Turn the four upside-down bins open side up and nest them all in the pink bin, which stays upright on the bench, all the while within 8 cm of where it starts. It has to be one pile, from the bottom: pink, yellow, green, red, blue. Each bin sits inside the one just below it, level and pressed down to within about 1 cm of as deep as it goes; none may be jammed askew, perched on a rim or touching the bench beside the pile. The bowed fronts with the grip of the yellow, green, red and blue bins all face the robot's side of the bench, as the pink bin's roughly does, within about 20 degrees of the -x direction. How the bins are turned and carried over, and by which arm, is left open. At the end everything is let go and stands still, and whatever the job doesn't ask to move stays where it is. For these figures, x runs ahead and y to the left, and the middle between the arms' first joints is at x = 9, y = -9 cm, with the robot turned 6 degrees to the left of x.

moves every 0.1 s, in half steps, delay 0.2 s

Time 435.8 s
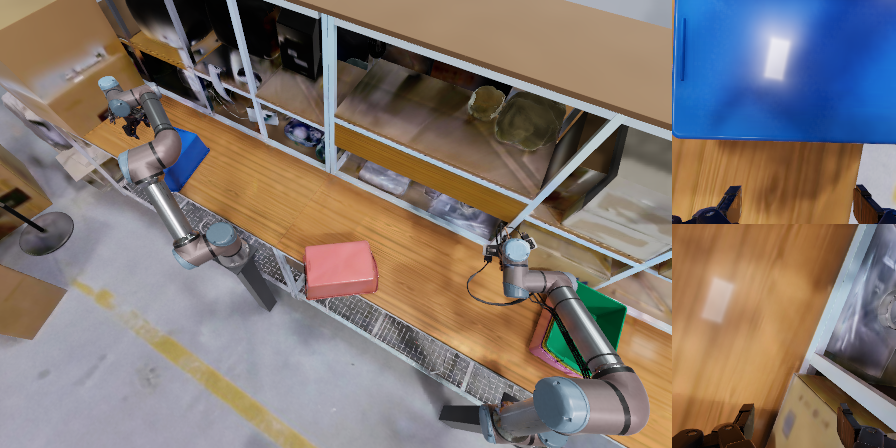C561 R672812385533588533514460591068 L244824565500600500466500406088

hold
R489500502501498497500
R460498508501488494500
R414498514503474489500
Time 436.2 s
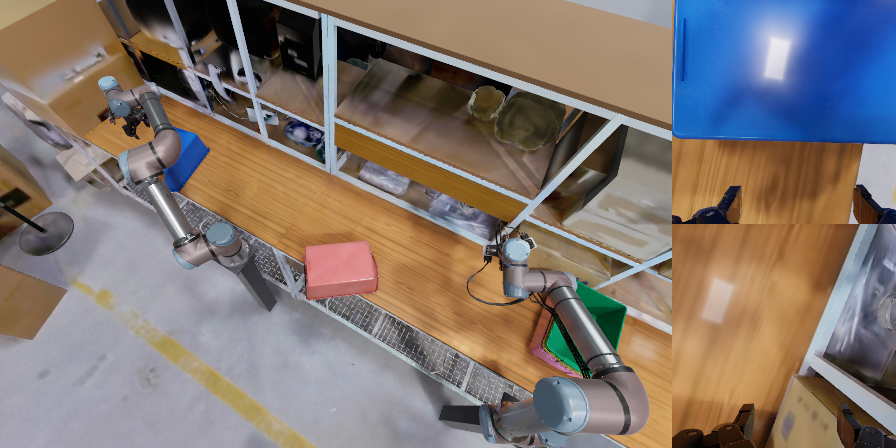C561 R672812385533588534513460591068 L244824565500600500466500406088

R355496518504456483500
R293494517506438475500
R233490507509424469500
R279492502507436474500
